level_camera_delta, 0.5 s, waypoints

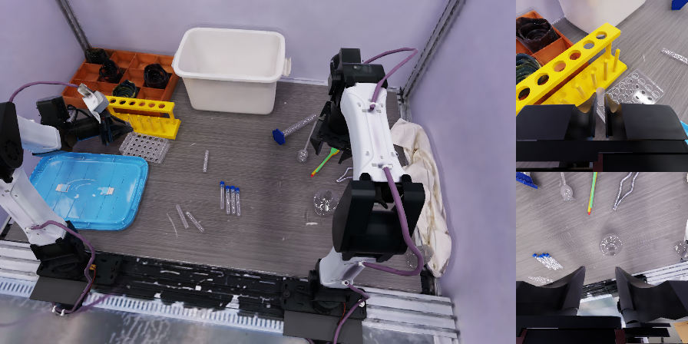R 173 623 446, 12 96 24, 89 0 -45, 51. L -394 751 635, 76 27 59, 60 3 -80, 11. Camera 828, 0 85 53, 100 0 0

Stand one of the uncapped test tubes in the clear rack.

R500500500500500500499 L500517502496499500489
